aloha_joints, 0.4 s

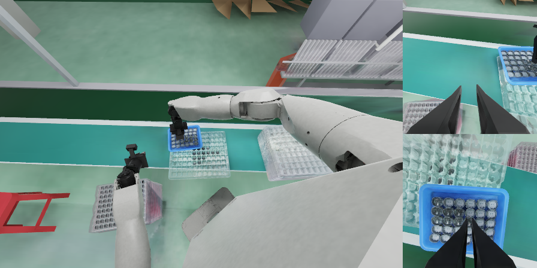R joints -49 -28 78 60 20 34 73, 564 -122 96, -31 16 -94, 44 90 0, 8. L joints 1 19 -20 -90 8 34 15, 592 118 143, 65 -39 -65, -52 -86 0, 29. Torso joints -158. Base. Head -38 63. Camera 185 10 900, 35 -27 -89, -62 -78 -1
[0.019, 0.328, -0.345, -1.573, 0.143, 0.597, 0.259, 0.32, -0.855, -0.490, 1.354, 1.046, 0.347, 0.601, 1.280, 0.09, -0.158, 0.000, 0.000, 0.000, -0.660, 1.102]

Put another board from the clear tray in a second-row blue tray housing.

[0.019, 0.328, -0.345, -1.573, 0.143, 0.597, 0.259, 0.33, -0.849, -0.486, 1.357, 1.038, 0.360, 0.601, 1.262, 0.00, -0.158, 0.000, 0.000, 0.000, -0.660, 1.103]
